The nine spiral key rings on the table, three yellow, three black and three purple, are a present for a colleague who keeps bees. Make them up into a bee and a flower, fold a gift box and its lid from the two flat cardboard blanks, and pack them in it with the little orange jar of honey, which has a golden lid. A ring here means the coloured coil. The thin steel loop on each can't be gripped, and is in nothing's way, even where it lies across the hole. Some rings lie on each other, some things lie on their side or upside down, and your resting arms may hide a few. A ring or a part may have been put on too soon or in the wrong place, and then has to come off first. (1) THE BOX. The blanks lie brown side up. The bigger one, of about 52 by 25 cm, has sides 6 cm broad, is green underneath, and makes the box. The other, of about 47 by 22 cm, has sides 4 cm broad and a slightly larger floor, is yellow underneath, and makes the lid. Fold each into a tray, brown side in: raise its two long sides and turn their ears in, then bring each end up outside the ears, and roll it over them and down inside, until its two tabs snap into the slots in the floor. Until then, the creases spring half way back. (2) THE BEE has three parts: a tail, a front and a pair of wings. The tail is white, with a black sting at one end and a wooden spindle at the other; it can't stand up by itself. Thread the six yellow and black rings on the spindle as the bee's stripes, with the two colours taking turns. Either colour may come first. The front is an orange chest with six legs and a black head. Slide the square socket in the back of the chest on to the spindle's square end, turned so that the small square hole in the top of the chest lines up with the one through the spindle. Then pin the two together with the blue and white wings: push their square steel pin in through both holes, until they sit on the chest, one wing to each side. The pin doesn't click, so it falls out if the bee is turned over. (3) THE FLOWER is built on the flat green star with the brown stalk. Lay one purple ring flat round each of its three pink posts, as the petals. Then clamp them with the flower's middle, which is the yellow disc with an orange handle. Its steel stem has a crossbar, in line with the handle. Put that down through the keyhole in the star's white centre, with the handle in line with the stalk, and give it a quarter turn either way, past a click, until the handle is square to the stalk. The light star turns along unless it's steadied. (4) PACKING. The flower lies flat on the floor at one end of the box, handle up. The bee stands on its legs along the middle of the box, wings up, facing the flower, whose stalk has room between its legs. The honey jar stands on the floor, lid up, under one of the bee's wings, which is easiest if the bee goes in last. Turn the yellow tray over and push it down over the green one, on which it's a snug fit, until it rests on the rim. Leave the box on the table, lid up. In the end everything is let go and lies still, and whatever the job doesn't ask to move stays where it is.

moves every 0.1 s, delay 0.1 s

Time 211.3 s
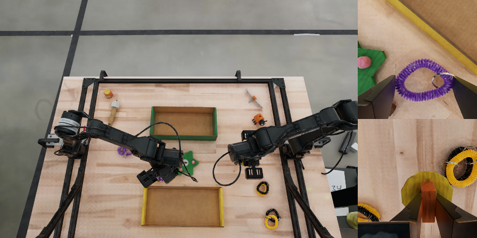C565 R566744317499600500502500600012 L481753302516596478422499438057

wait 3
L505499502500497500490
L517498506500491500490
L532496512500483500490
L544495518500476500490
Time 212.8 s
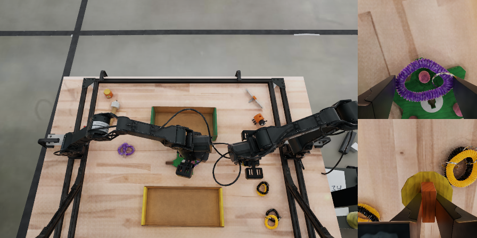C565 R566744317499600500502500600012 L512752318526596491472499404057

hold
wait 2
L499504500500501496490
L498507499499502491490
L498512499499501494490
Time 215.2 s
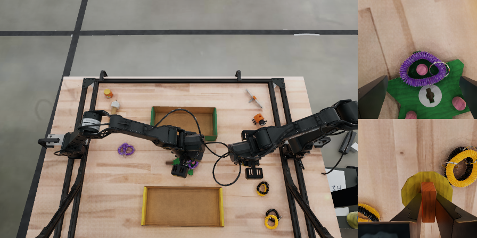C565 R566744317499600500502500600012 L508750318534594490471500404079

L496491501
L499497501
hold
hold
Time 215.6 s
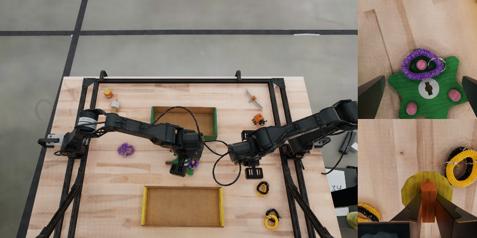C565 R566744317499600500502500600012 L508748318534594490471500404079

hold
L495499502501501501500
L482498506502503503500
L464498511504506506500
L446498515506508509500
L432499518507510511500
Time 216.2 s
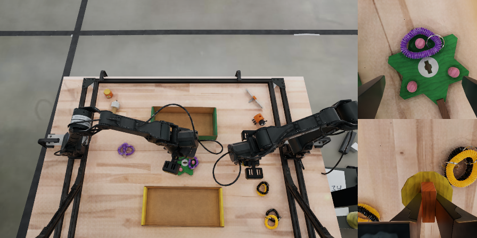C565 R566744317499600500502500600012 L495747322526596492464502407079

L422501518506512512500
L417503517505513513500
L417505514505513513500
L421506511504512513500
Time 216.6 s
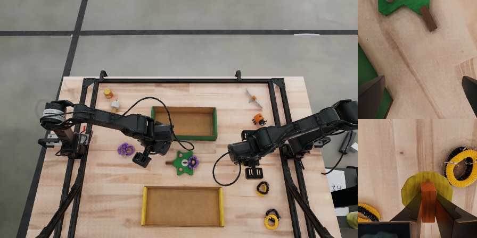C565 R566744317499600500502500600012 L463747329509600496449501414079

L431507509503510511500
L447507507501508509500
L468505503501505505500
L486502501500502502500
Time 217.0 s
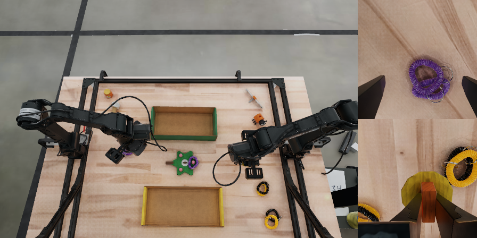C565 R566744317499600500502500600012 L441749331496600498439496421079

L497500500
hold
hold
hold
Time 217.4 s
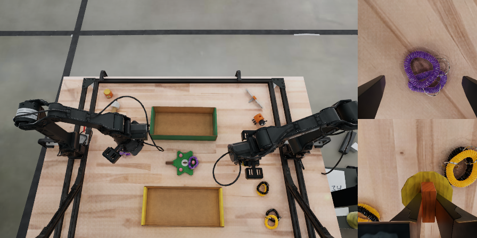C565 R566744317499600500502500600012 L441749332496600498439496421079

L500506500499498500500
L500512500497496499500
L499510500498497499500
L499510500498497499494
L501512500497497499494
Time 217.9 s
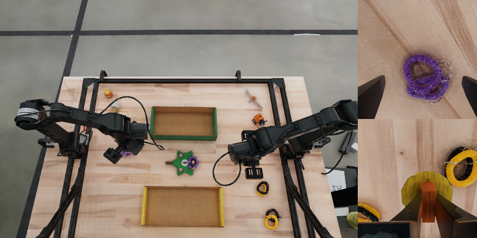C565 R566744317499600500502500600012 L440752332497600496442495419078

L500510501498497500500
L499509500
L500510499
L500508499
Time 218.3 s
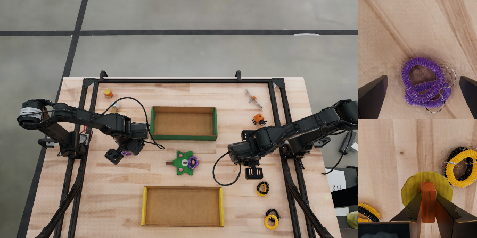C565 R566744317499600500502500600012 L441756332498600493444493417074

L500507500
L499508500
L499509499
L499505499500500500460
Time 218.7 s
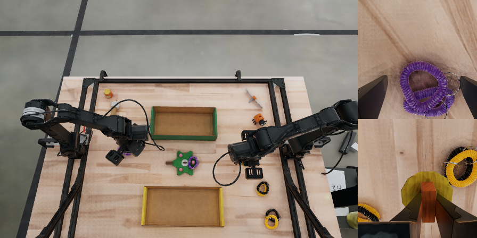C565 R566744317499600500502500600012 L440759331498600493444493417074

L500502500500500500460
L500501500500500500460
L500500500500500500460
L500500500500500500460
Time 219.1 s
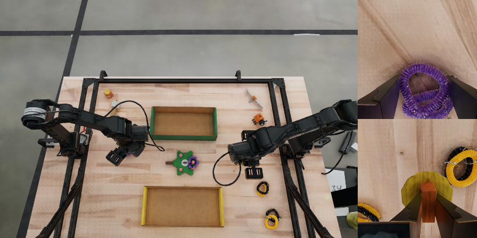C565 R566744317499600500502500600012 L441760331498600494444494417048

L500500500500500500460
L500494500
L500488501
L501491500
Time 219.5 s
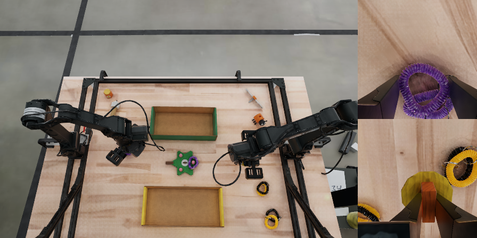C565 R566744317499600500502500600012 L441758331498600494444494417048

L499491500
L500488500
L501486500
L500492500
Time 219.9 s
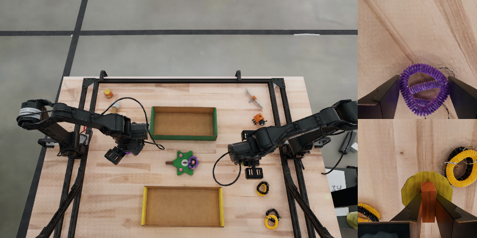C565 R566744317499600500502500600012 L440754331498600493445493417048

L500497500
hold
hold
L506499499
L519497498500498498490
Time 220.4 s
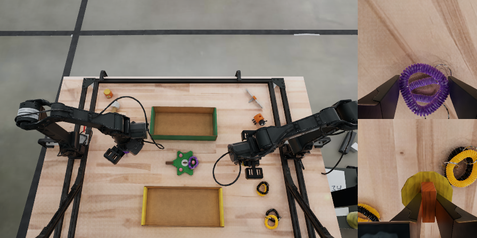C565 R566744317499600500502500600012 L441753331498600493444493417048

L538495495501495495490
L554493490502492493490
L566494485502491492490
L573495479501490490490
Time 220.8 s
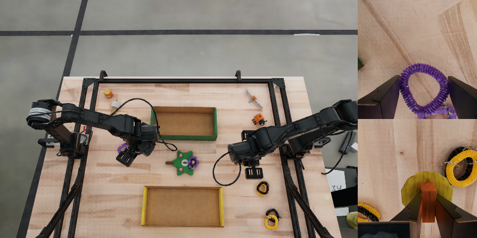C565 R566744317499600500502500600012 L460751328506600496452499412048

L575498473499490490490
L572499469498490490490
L564502467498491491490
L553503468498492491490
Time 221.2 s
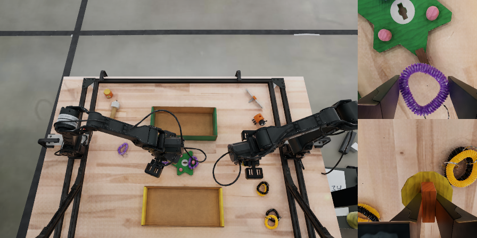C565 R566744317499600500502500600012 L488751316520598496464504407048

L539503474497494493490
L524502484498496496490
L510501494
L502501499
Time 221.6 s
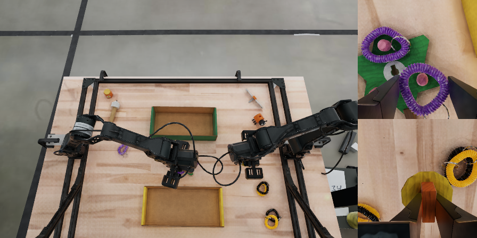C565 R566744317499600500502500600012 L499752308526596495470504405048

hold
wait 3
L500504500499499499490
L501507500499498499490
L501511501
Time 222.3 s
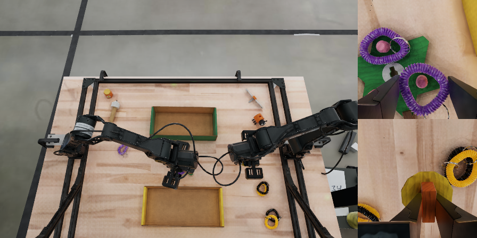C565 R566744317499600500502500600012 L499754309527596495471503404048

L501513500
L500509500
L500506500
L500505500
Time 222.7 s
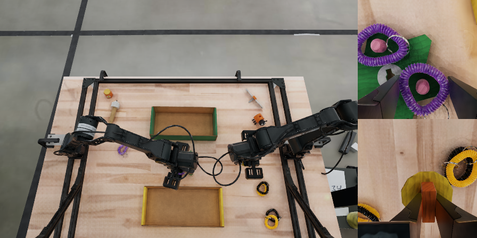C565 R566744317499600500502500600012 L499757309527596495472503404048

L500504500499500500514
L500502500500500500506
L500501500500500500505
hold
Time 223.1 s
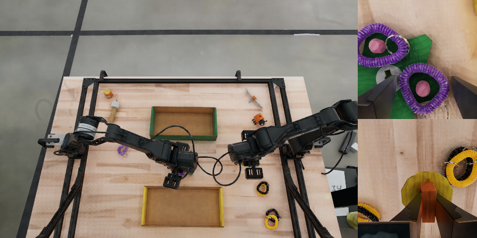C565 R566744317499600500502500600012 L500758309527596495472503404055

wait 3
L498494501
L496488501
L495485501
L496486501
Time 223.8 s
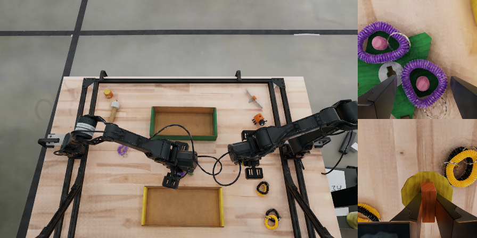C565 R566744317499600500502500600012 L498755309527596495472503404055

L497486501500500500526
L497485501500500499526
L496484500500500499517
L497490500
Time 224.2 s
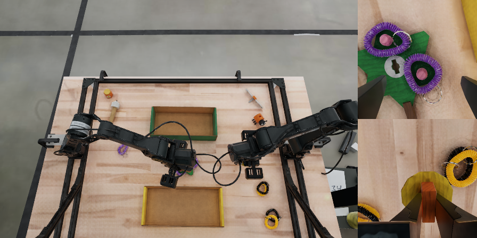C565 R566744317499600500502500600012 L497750309528596495472503404079

L499496500
hold
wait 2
L498499501499499500500
L490498506499494502500
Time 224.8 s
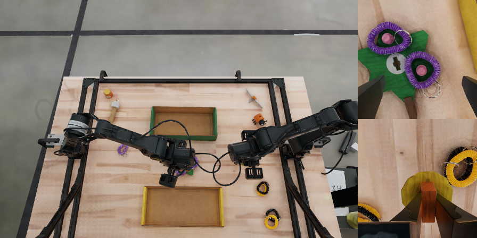C565 R566744317499600500502500600012 L496749310527596495472503404079

L480496514498487504500
L469495519496481505500
L460496523495476506500
L453497525495472507500
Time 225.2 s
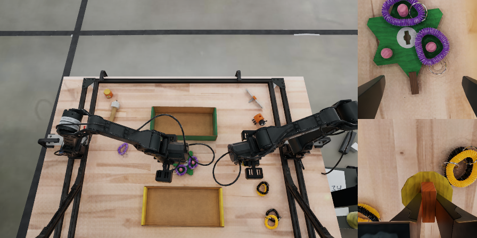C565 R566744317499600500502500600012 L485746316523597497496498400079

L446498526495469508500
L441500525495467508500
L439502523496465508500
L438504520496465507500
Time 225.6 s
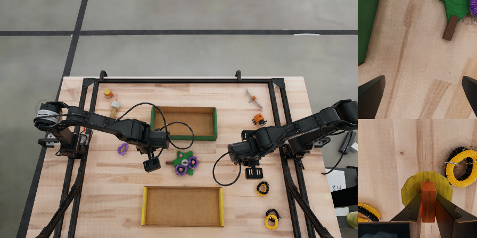C565 R566744317499600500502500600012 L463746326513599499541494409079

L440506516497466507500
L444508512497469507500
L451509509498473506500
L459508507498477505500
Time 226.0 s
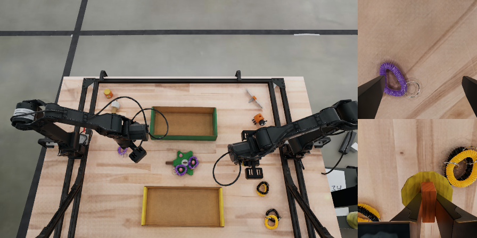C565 R566744317499600500502500600012 L441748331504600500576497435079

L469507504499483503500
L481504502500490502500
L492502500500496501500
hold
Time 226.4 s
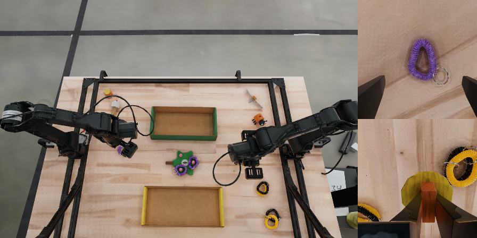C565 R566744317499600500502500600012 L432750332500600500586499449079

hold
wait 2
L501505500500500500492
L501511500500500500492
L501514500500500499486
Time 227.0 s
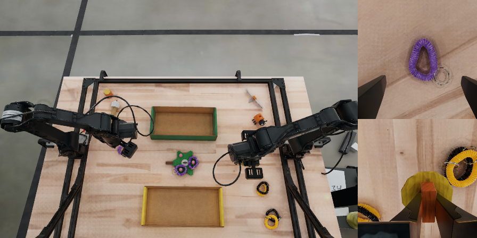C565 R566744317499600500502500600012 L432752332500600500586499449073

L501514500500500499490
L500508500500500500494
L500507500
L500509500
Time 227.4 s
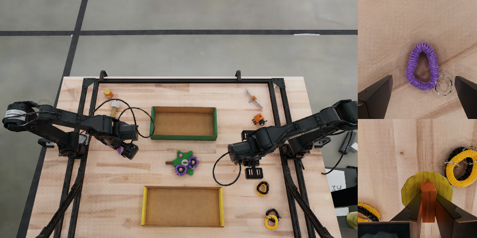C565 R566744317499600500502500600012 L432756332501600500586499449064

L500508500
L500507500
L500508500
L500508500
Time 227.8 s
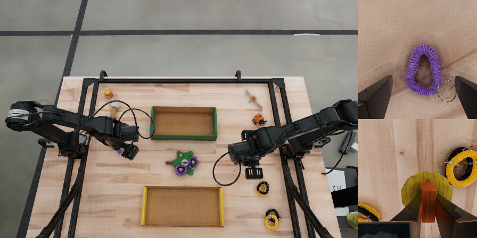C565 R566744317499600500502500600012 L432759332501600500586499449064

L500505500500500500460
L500502500500500500460
L499501499500500500460
L500500499500500500463
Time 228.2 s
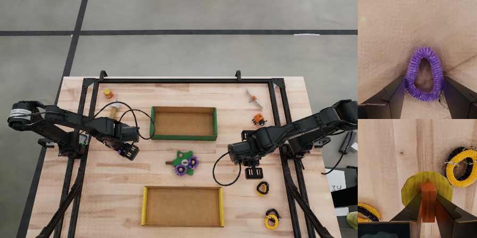C565 R566744317499600500502500600012 L432760333501600500586499448038

L499500499500500501463
L500500500500500500463
L500495500
L499489500
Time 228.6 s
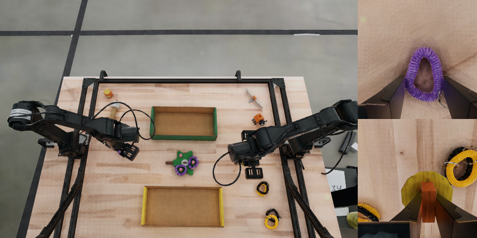C565 R566744317499600500502500600012 L433760332501600500586499448038

L500490500
L500490500
L501487500
L501486500
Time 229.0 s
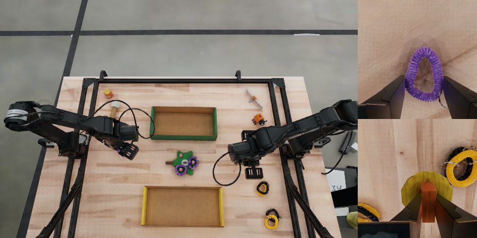C565 R566744317499600500502500600012 L433755332501600500586499448038

L500492500
L500497500
hold
hold
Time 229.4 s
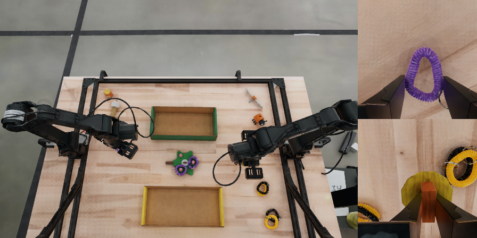C565 R566744317499600500502500600012 L432753332501600500586499448038

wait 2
L503498501500501500490
L510496501500503500490
L518493500501506500490
L527490500501509499490
L535488499501511499490
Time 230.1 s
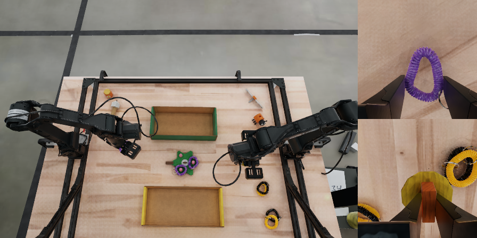C565 R566744317499600500502500600012 L439751332501600500582499443038

L542488499501513499490
L547489498501515500490
L551491498501516500490
L553492497502517499490
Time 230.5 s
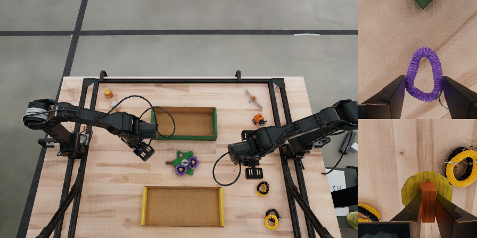C565 R566744317499600500502500600012 L457747332502600500569499428038

L553495495502517499490
L553499494501518499490
L551502494501517499490
L548505493502517499490
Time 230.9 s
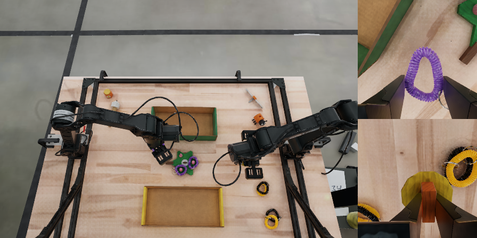C565 R566744317499600500502500600012 L478747330504600501550499413038

L543507492502515500490
L537508493502514500490
L531508493501513499490
L525508495501510499490
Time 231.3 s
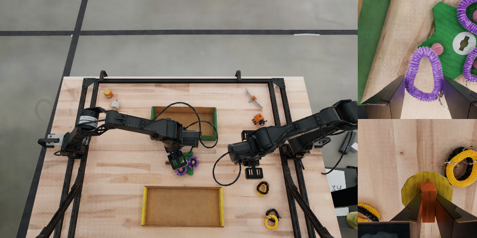C565 R566744317499600500502500600012 L493750327505600502532501405038

L518506496501507500490
L510504497500504500490
L504501498
hold
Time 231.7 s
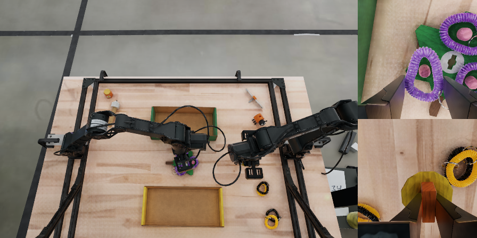C565 R566744317499600500502500600012 L498752325505600502525501403038

hold
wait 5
L500504500500500501490
L499508498
L499512499
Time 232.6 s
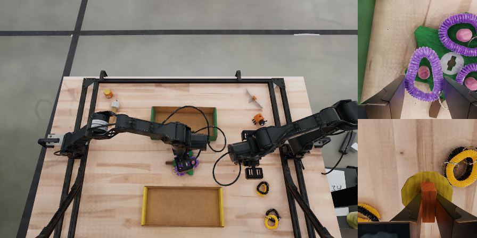C565 R566744317499600500502500600012 L498753325504600502525501403038

L500514499
L500510500
L500507500
L500505500
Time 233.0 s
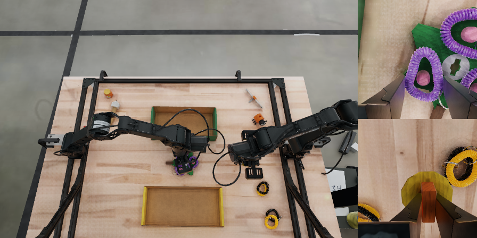C565 R566744317499600500502500600012 L498757325504600502525501403038

L500504500500501500515
L500502500500501500515
L499501500500500501514
hold
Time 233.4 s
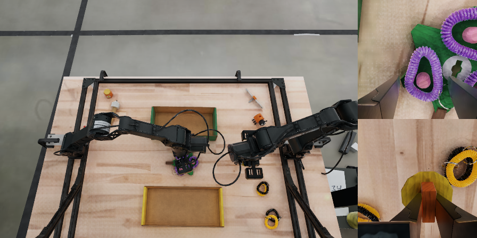C565 R566744317499600500502500600012 L498758325504600502524501403051

hold
hold
hold
L500494500
L499489500
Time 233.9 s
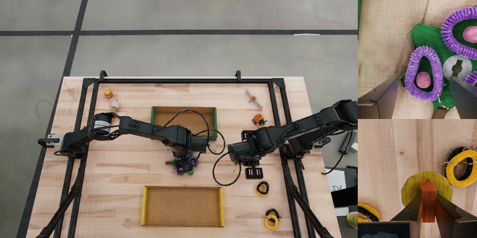C565 R566744317499600500502500600012 L498758325504600502524501403051

L500484499
L499485499
L500485500500500499528
L499485500500500500528
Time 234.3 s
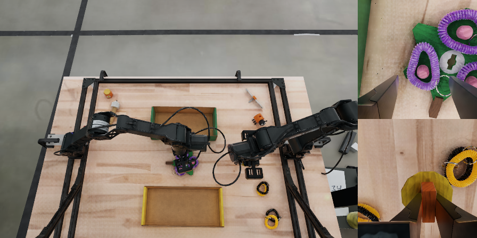C565 R566744317499600500502500600012 L497752325504600502524501403061

L499484500500500500518
L500489500
L500495500
hold
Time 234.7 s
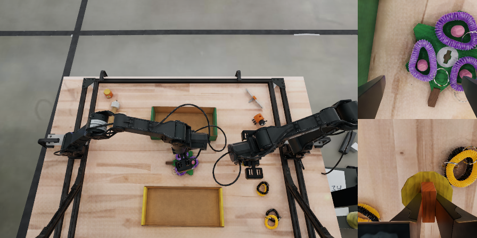C565 R566744317499600500502500600012 L497748325504600502524501403079

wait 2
R494500500 L499500499500501497500
R488501501500499499490 L497501498500502494500
R485500501 L497501498500502492500
R490500500 L498500498500502495500
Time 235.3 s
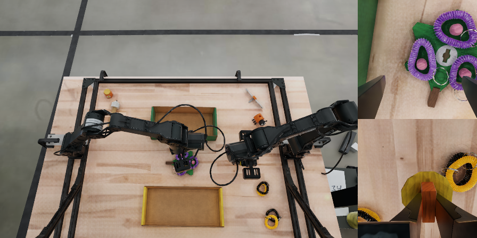C565 R562744317500600500501500600012 L496748324510599502523500403079

R490500500 L498500499501502495500
R487500500 L497499499501502493500
R484500500 L497499499501502491500
R488500500 L498500499500502494500
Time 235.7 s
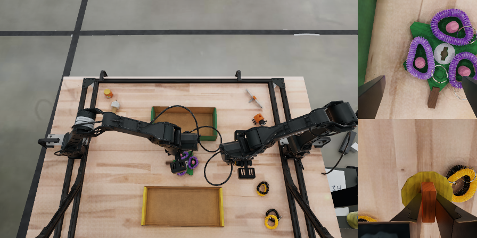C565 R558744317500600500501500600012 L495748324519598502520498402079

R488500500 L497500499500502494500
R487499501 L496499498500503492500
R485499501 L497498498501503490500
R488500501 L497499498501502493500
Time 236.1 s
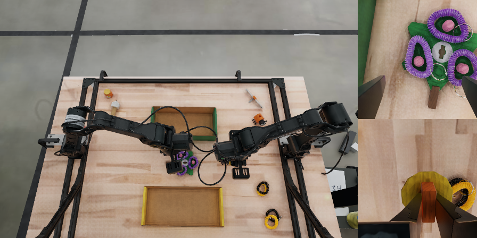C565 R552744317500600500501500600012 L494748323529596502516497401079

R488500500 L497498498500502493500
R486499500 L496498497500503492500
R485499500 L496498497501503490500
R488499501 L497499498501502492500
